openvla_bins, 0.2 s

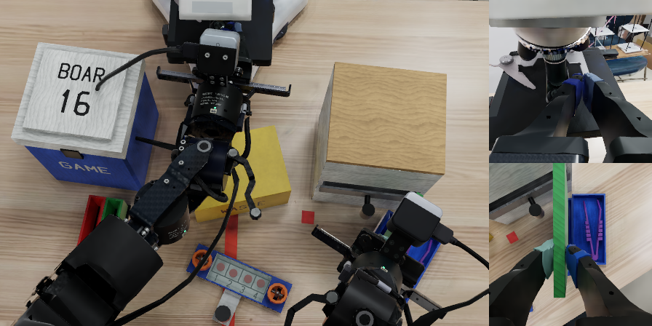R 176 104 751, 33 -19 92, 83 53 -19, 9. L -13 -174 784, 17 -89 42, 99 16 -7, 0. Camera 903, 0 -33 -94

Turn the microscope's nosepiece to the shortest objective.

128 129 132 128 128 128 0 128 128 128 128 128 128 0
